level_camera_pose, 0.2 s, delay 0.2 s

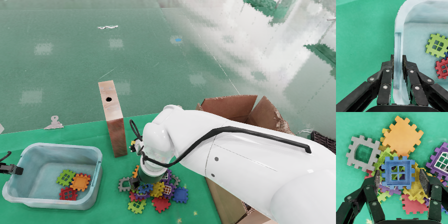R -10 711 255, -9 99 11, 92 4 40, 64. L -408 637 255, 7 95 31, 100 -7 -3, 13. Camera 745, 8 77 64, 100 -10 0
R498678314491599511592504540064 L398659314507595531600493497013

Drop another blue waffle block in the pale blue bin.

R497679314491599512592504540041 L398659314507595531600493497003
